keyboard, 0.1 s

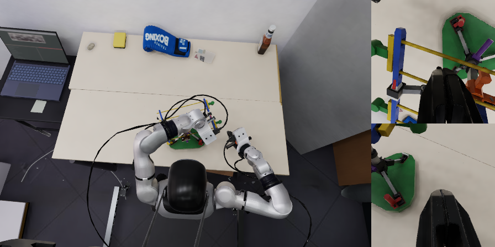R 206 907 276, -44 50 75, 86 0 51, 0. L 84 858 290, 23 96 13, -83 26 -49, 0. Camera 1079, 1 94 33, 100 -1 0

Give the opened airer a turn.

L> a1 f1 s2
